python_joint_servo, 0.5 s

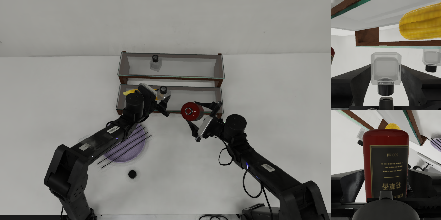R joints 19 83 38 34 -29 -38, 377 -98 165, 66 73 -16, -69 51 -51, 69. L joints -28 107 67 23 12 4, 467 11 147, 73 -62 -31, 65 76 0, 44. Camera -10 -7 906, 47 1 -88, -1 -100 -2
right.servo_j([0.323, 1.441, 0.668, 0.591, -0.507, -0.660])
right.gripper.move(0.069)
left.servo_j([-0.485, 1.866, 1.163, 0.397, 0.207, 0.067])
left.gripper.move(0.044)

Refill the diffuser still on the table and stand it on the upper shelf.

right.servo_j([0.801, 1.442, 0.449, 0.814, -0.052, -0.135])
right.gripper.move(0.028)
left.servo_j([-0.275, 1.998, 1.470, 0.228, 0.163, 0.049])
left.gripper.move(0.000)
